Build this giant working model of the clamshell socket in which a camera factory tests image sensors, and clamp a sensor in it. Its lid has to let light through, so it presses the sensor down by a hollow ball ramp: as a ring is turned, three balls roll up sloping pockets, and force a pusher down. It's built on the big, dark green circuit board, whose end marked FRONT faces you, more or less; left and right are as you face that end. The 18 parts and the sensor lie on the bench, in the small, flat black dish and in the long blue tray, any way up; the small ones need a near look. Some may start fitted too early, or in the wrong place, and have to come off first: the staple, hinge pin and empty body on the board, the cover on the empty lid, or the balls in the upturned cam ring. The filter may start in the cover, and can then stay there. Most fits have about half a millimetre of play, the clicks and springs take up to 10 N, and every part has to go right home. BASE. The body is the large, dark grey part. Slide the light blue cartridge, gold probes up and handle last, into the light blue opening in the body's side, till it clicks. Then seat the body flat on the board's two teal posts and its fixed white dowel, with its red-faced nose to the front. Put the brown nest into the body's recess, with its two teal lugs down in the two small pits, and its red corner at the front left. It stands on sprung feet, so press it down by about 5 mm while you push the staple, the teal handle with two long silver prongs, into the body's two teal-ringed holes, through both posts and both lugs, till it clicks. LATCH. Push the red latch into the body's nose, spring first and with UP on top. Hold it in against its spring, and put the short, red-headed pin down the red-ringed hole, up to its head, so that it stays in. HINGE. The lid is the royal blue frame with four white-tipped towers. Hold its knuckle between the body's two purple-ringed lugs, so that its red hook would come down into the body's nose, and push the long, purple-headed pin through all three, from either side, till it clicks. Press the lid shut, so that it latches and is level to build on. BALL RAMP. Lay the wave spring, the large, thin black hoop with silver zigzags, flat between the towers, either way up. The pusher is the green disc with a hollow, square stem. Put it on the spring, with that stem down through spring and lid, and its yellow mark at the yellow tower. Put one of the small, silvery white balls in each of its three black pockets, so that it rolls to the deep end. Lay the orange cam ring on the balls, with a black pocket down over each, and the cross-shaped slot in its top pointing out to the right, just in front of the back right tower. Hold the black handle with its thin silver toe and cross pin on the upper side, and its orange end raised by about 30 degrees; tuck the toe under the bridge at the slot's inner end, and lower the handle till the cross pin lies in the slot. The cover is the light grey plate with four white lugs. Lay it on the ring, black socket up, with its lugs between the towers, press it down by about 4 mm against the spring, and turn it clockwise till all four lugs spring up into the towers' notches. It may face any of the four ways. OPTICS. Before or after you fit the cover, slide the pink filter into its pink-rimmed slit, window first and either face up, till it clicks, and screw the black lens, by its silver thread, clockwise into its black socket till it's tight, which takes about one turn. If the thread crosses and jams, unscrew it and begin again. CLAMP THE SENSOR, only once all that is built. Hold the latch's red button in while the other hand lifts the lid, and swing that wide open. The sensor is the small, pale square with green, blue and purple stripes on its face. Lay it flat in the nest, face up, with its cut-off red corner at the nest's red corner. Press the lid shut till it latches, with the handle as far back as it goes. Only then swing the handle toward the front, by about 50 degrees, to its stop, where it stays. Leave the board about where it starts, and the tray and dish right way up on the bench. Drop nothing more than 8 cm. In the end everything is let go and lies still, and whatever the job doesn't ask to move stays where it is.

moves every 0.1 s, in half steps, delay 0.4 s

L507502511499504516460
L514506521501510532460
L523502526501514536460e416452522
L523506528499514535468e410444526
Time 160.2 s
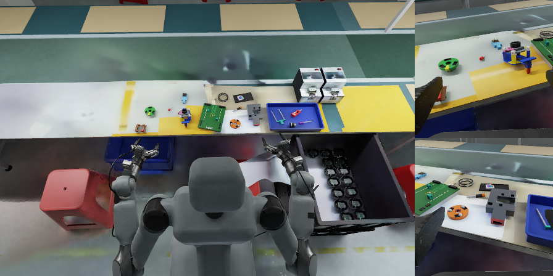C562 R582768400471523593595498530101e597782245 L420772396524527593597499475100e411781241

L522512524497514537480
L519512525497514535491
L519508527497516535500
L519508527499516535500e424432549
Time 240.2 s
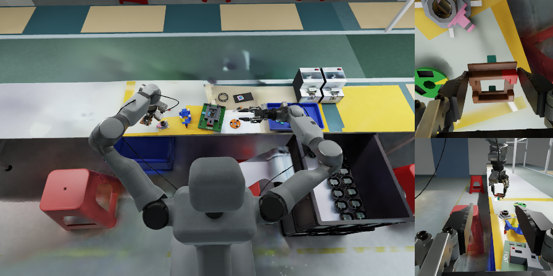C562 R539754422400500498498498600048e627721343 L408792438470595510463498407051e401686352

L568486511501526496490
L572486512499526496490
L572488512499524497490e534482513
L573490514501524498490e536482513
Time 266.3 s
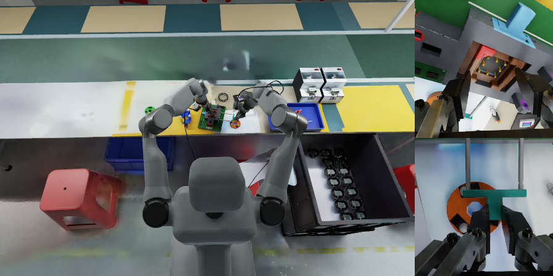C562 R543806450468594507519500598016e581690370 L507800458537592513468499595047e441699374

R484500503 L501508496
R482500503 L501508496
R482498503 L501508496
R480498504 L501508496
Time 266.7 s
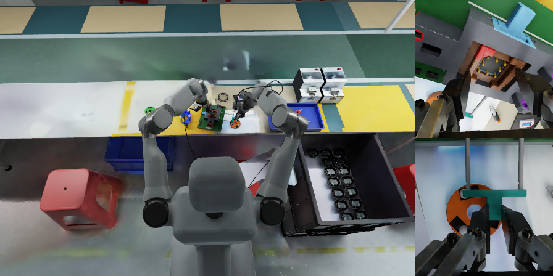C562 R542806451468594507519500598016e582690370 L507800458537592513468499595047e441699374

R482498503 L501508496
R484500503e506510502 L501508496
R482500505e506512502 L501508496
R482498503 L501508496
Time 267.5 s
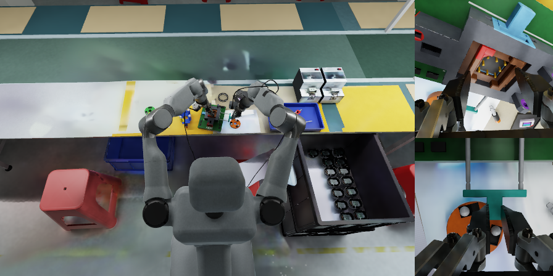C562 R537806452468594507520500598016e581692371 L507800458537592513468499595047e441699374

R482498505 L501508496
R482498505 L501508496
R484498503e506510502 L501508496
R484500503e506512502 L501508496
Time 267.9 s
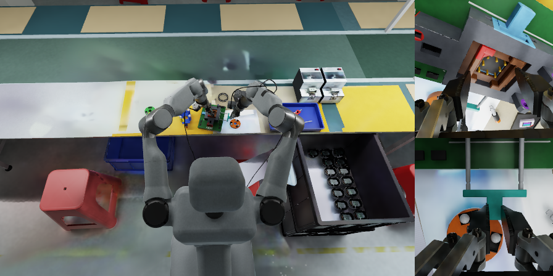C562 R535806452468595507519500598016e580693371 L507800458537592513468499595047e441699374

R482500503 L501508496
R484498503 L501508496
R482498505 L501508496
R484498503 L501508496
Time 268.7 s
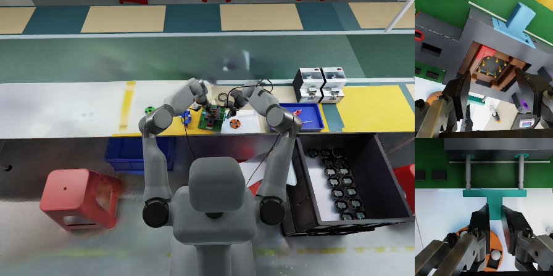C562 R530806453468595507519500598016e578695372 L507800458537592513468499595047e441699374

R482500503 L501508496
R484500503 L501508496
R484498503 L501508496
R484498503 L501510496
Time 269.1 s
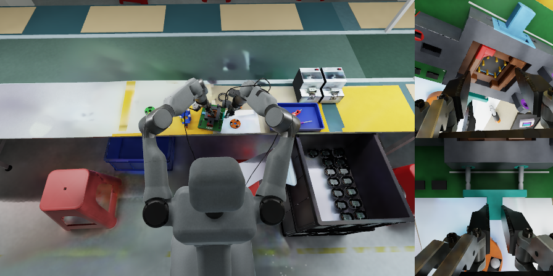C562 R527806454468595507519500598016e577696373 L507800458537592513468499595047e441699374

R484498503 L501508496
R484498505 L501508496
R482498505e503514503 L501508496
R484498503e505516504 L501508496
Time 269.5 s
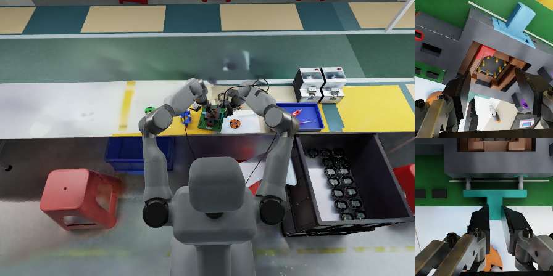C562 R525806454468594507519500598016e577697373 L507800458537592513468499595047e441699374

R482498503 L501508496
R482496503 L501508496
R482496503 L501508496
R482496503 L502508494
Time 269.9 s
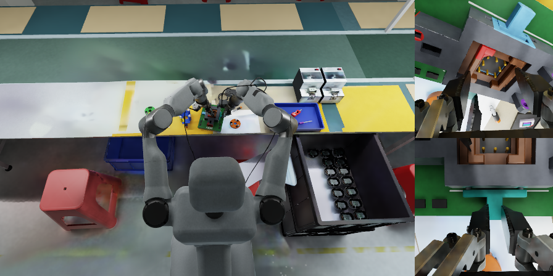C562 R522806455468595507519499598016e576698374 L507800458537592513468499595047e441699374

R483496501 L502508494
R489498503 L502508494
R495498503 L502508494
R497500501 L501508496
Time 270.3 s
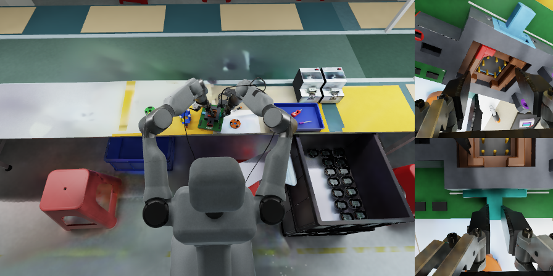C562 R522806455469595506520500598015e576699374 L507800458537592513468499595047e441699374

L501508496
R497500501e508508500 L502508494
R497500501e508508500 L501508496
R495498503 L501508496
R495498503 L502508494
R496500501 L501508496
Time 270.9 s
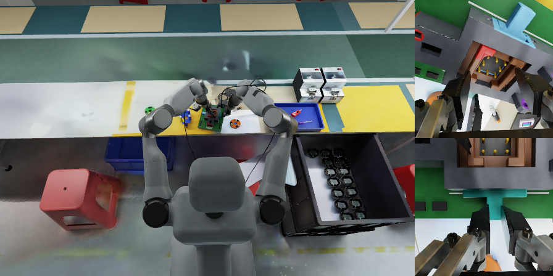C562 R522806455468595507519500598015e576699374 L507800458537592513468499595047e441699374

L501508496
L502508494
R497500501500500500532 L501508496
R497500501500500500532 L501508496
R497500501500500500525 L502508494
R499498502500502500507 L501508496
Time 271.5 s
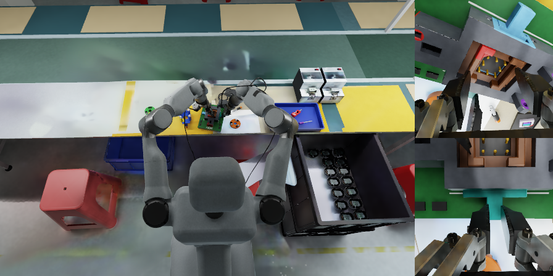C562 R522806455468594507519500598015e577700374 L507800458537592513468499595047e441699374

L501508496
L502508494
L501510496
L501508496
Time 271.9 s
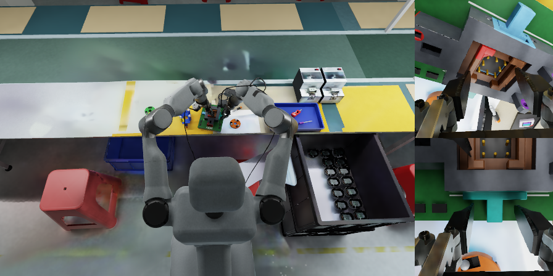C562 R521806455468594507520500598046e577700374 L507800458537592513468499595047e441699374

R516462497 L493470496500498500500
R529422494500504500500 L486432498500494500500
R532438504501516496500 L460438506502490501500
R525478501498522493500 L441466513503486499500
R518502491494522492500 L428490509500484500500
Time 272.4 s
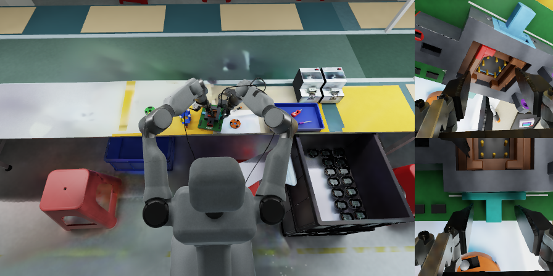C562 R521805455468594506520500598046e578699374 L507799458537592513467500595047e440698374

R524498497498522493500 L428494509500488500500
R529494501498524493500 L430492509503490499500
R530494499498524493500e497474491 L427496511503488499500
R529494501500522494500e491468489 L428498509500490500500e479482487
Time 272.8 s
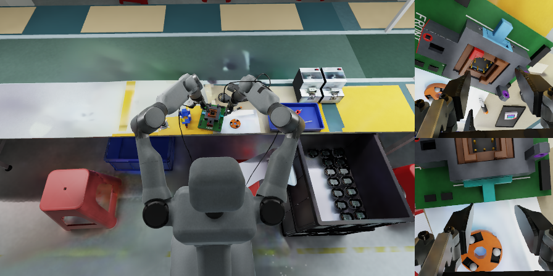C562 R526796455472595509532501595046e581692371 L498791459536592516459499591047e434692371

R540498500499522491500 L430498509500490500500e485482489
R542500499498524493500 L422498515501490503500
R542498499500524494500 L422500515502490501500
R542498499502524494500e477458486 L424502514503490499500
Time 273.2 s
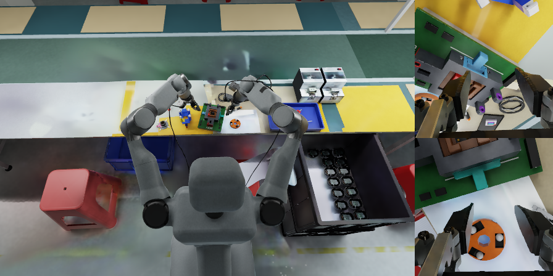C562 R531795455477597512548500588046e582689369 L483790461535591520452500588047e425691368

R546498500500524492500e464454487 L427504513503490499500
R555500498501524490500 L427508513503490499500e485498493
R557500499503524490500 L427512511500490500500e491498495
R552500495502524492500e474468488 L419512510499490502500
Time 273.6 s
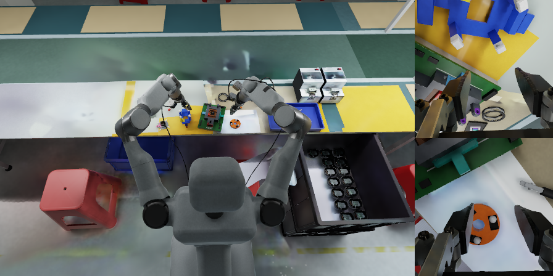C562 R539794455483597515563499578046e582684367 L468790464534591523446499584047e421690366

R553500498502524492500e471470491 L424512516503488499500
R559498500503524490500 L425520512503488499500
R561500500502524492500 L427522511501488498500
R555500498504524495500 L434530511501486498500
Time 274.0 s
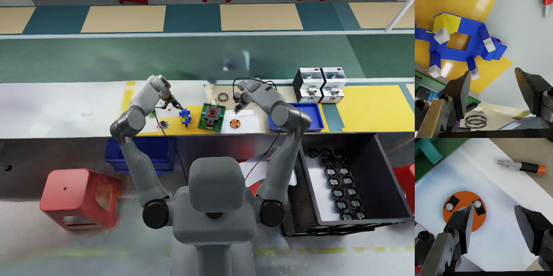C562 R548794455491598519576495565046e578677364 L454792466533591525440500580047e417690364

R559500498504524493500 L436540511503484499500e487522500
R556502496504524493500e485484493 L441544509503484499500e489524501
R566502498506528494500e485484493 L461528503500492500500
R576502499507530492500 L487508500
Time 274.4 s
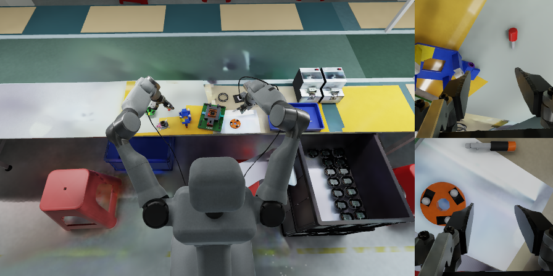C562 R558794455499597522586490550046e575673362 L439795468532590529433500575047e412694363

R558500497504520493500 L499498504
R553502498506520495500 L501498503
R565502499510528495500
R558502497506522495500
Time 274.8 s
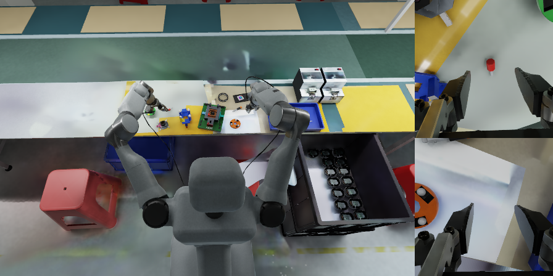C562 R570794455507596526594485531046e574670361 L430802469531590532427500569047e409698363

R554504496506522495500e540508492
R567502500510528495500e554512490
R543506497506520500500
R540508498509520499500
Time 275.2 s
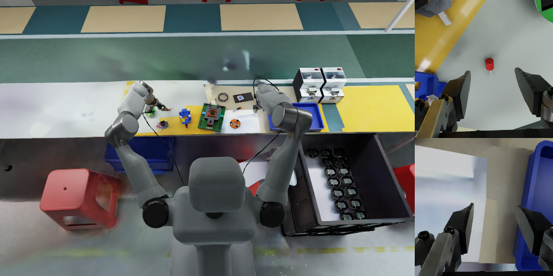C562 R581794455515595529597480514046e576669360 L430802470531589532427500569047e409698363

R560506502514528496500e549518490
R552508493508520496500e558522489
R541510496508520500500
R552508502515528498500
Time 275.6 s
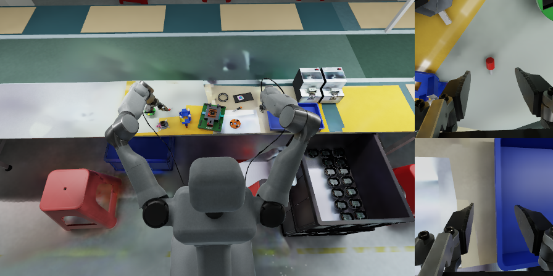C562 R592794456523592531597477496046e584671358 L430802470531589532428500569047e409698363

R543508497509520499500e549528490
R540512494508520500500e559534487
R547510502516528501500
R559516498517532499500
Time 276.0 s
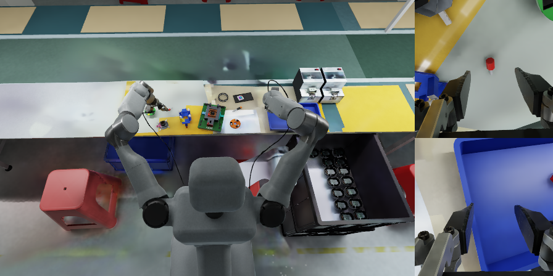C562 R604795456531588535594476476046e592674356 L430802470531589532428500569047e409698363

R558518495517530499500e549544490
R552518495519530500500e552548489
R541516496518528502500
R521514498512516502500
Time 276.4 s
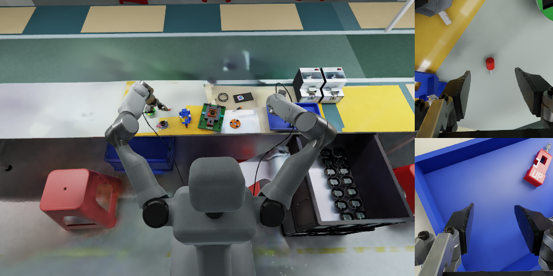C562 R616797456540584537586479454046e602681354 L430802470531589532428500569047e410698363

R521512498510514501500e530536493
R521512498512518502500e537546490 Le508494502
R518516497511518504500 Le508494502
R510508501508512500500
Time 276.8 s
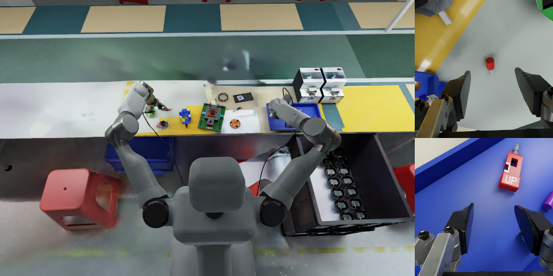C562 R625799456547579539577486437046e609688353 L430802470531589532428500569047e410698363

R513506498508512500500e521534494
R513508498510512501500e528544490
R511516497510514503500
R507514498510512501500
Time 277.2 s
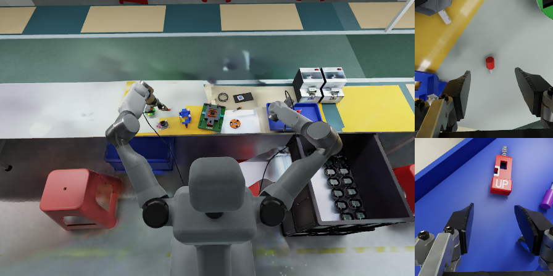C562 R629801456551576540568492427046e614695351 L430802470531590532428500569047e410697364

R508508500508510500500e516534495
R504506499e515530492
R499506497
hold
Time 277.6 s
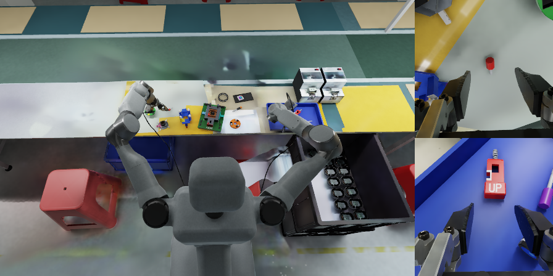C562 R632802456554573541562498422046e617700351 L430802470531589532428500569047e410697364

hold
hold
R518516510 L505508506500498500480
R533532521 L508518509500498500480
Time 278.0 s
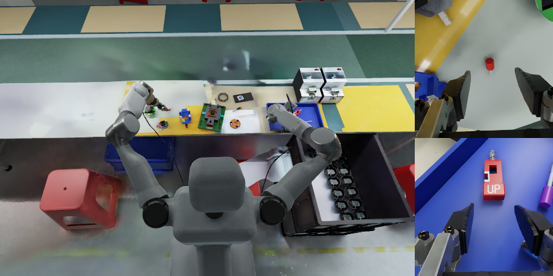C562 R632803456555573541559500420046e619704350 L430802470531589532428500569047e410697364

R539540523 L510526507500498500487
R531538520e505552506 L508524507
R524530516e508552500 L506518506
R515522505 L503510505
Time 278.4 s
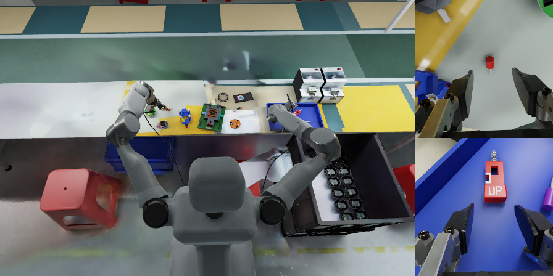C562 R634805458555573541560500420046e619706351 L431802470531589533427500569036e411698364

R506508502 L502514507
L505518510
Re508516494 L508522507
Re509520492 L506518506
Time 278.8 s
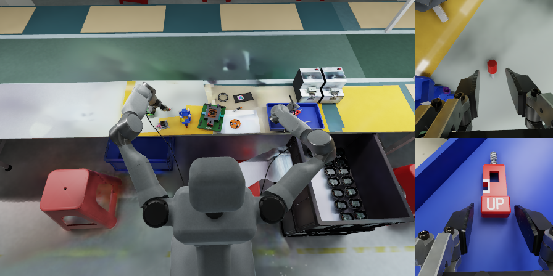C562 R640812461555573541559500419046e619714352 L433807471531589533427500568028e413701366

L502516507
L502514507
L505516506
L505514506
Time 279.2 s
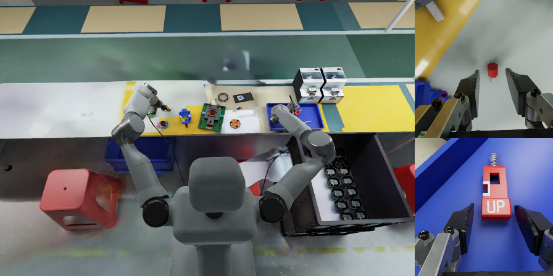C562 R640812462555572541560500420046e619715352 L434809473531589533427500568028e414703367

L503508503
Re506512495
Re506512495
hold
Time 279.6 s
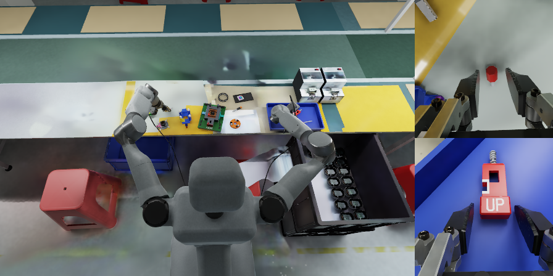C562 R640812462555573541559500420046e620716351 L434812474530589533427500568028e415706368

hold
hold
hold
hold
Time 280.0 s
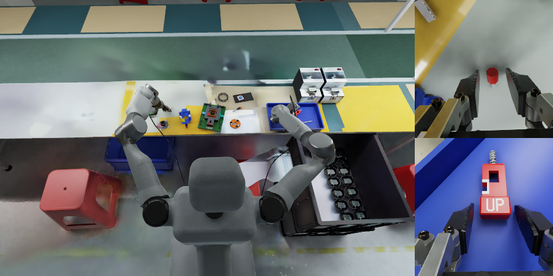C562 R640812461555573541559500420046e620717351 L435813474531589533427500568028e415706368

R500500500498500499470 L500502500500498500472
R500500500498500499470 L500502500500498500472
R499498502500500500480 L501502498500500500484
R497500501499500502488 L499500497499500502490
R499500502500500500488 L499500497500500500490
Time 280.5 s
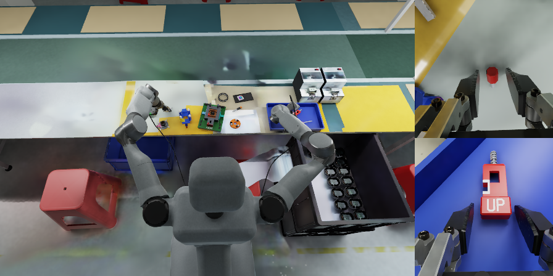C562 R640812461555573541559500420041e620718351 L435813474531589533427500568022e415706368

R502500501500500500488 L499500497500500500490
hold
hold
R491458495500498500490 L500462500498496499490
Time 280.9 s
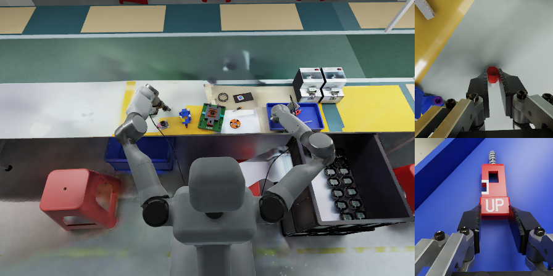C562 R640812462555573540559500419029e620718351 L435813474530589533426500568011e415706368

R480418492500494500490 L503424499497492497490
R457426489501490503490 L507428504500486492490
R437458480501488503490 L510460501499480489490
R429476473499486502490 L514486490495480490490
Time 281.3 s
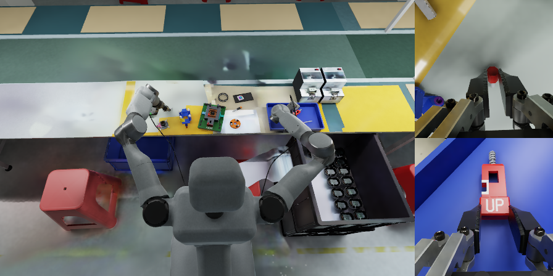C562 R640811461555573540559499420029e621717350 L435812473530590533426500567011e415705368

R453484483499490502490 L514488496498488493490
R455488482500492500490 L513484498498486493490e504476495
R445486474500492500490 L516484495497480491490e504472493
R429486473499488502490 L515484492496480492490
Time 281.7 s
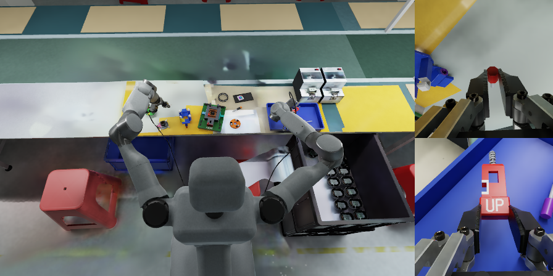C562 R632799458552573544564500424029e624711345 L436802473531589534419506558011e413699365

R453488483500492500490 L511488493497488495490
R453490481500494500490 L513488492498488493490
R442490478500492500490 L519484491497480491490
R428488475500490500490 L526484489497480489490e507468492
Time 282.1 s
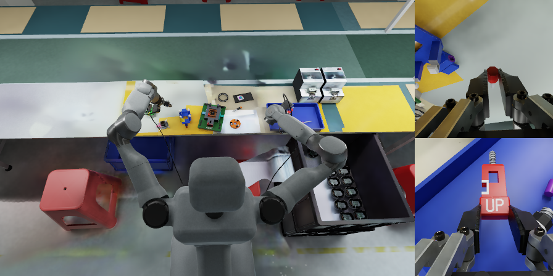C562 R619796453548574547570500429029e626709343 L439799472532588537412513545011e412695364

R452490485500492500490 L521488494498488493490e518468497
R450490486500492500490 L509492490497488497490
R442490478502492501490 L516490488496482492490
R424490474501490503490 L526486485497480491490
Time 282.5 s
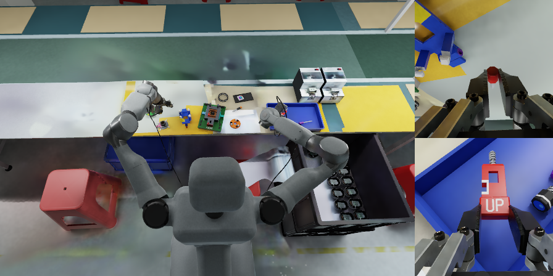C562 R611795449547574548573499431029e626708342 L442797471532586539408519534011e410693362

R448494484499494502490 L521488492498488493490e512474495
R450494486500494500490 L523488493498488493490e518474497
R442492478500494500490e483478515 L520492490498482493490
R426492475500490500490e479472519 L528490484497480491490
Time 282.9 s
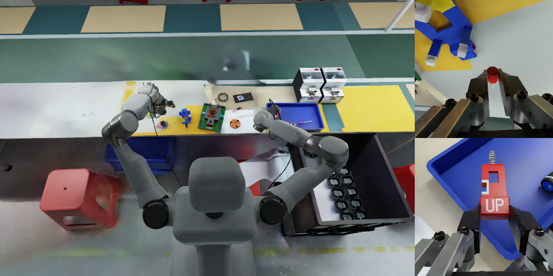C562 R600794444544574551576500435029e625707343 L445796469532586540406525522011e411688361

R455494484501492498490 L521492488496488492490
R455500482500494500490 L522490490496488492490
R445498476500494500490 L524490491497480491490e510480495
R426498475500490500490 L534488485495480490490e513476493
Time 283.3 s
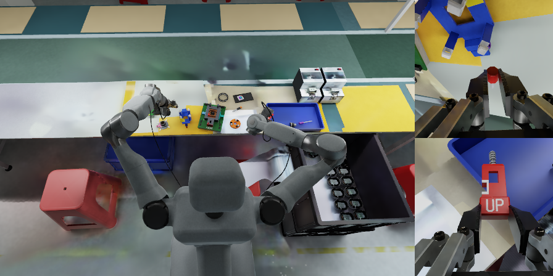C562 R588792440541574553579500438029e623705346 L450794467532585543405531509011e412684359

R451498483500494500490e476474518 L521494488495490494490
R452500481500494500490e471472518 L522494490498490493490
R443496480503492499490 L528492490495482490490
R429502473500490500490 L534490484493482487490
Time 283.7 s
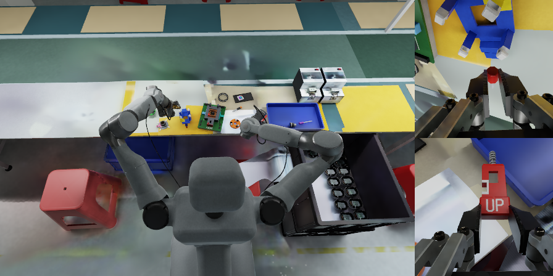C562 R577792437539574555582500442029e619702349 L454793464532584544407538496011e412681358

R455502482 L524490491498490493490
R453500483500494500490e469482520 L524494489496488492490
R442502478500494500490e458480527 L529492488493482489490
R428500475500490500490 L536492484492482487490
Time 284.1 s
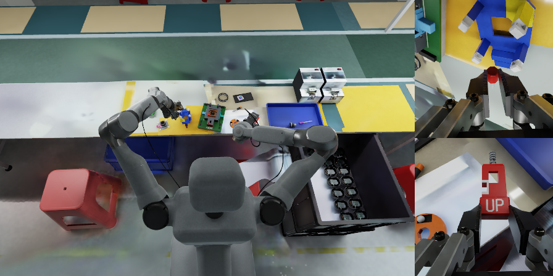C562 R566792432536574557584500446029e613698354 L459792461533584544411543484011e413679357

R457502482 L524492491494490492490
R453502483500494500490 L522494490494492492490
R441504480500494500490 L528494490492486487490
R426506475500490500490 L534494485490484486490
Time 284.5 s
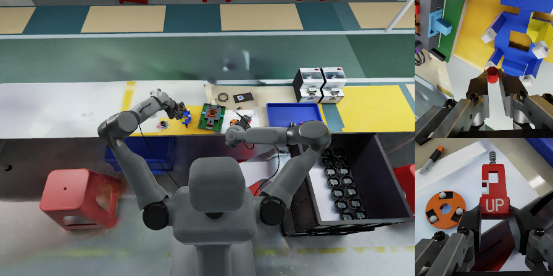C562 R554792429533574559587501450029e607696359 L464791459534583544417548472011e413678356

R453504483 L522496490494490492490
R453506483500494500490 L522496490492490491490
R441506481502494501490 L527496487489486488490
R427508477502490501490e437494526 L531496489488486486490
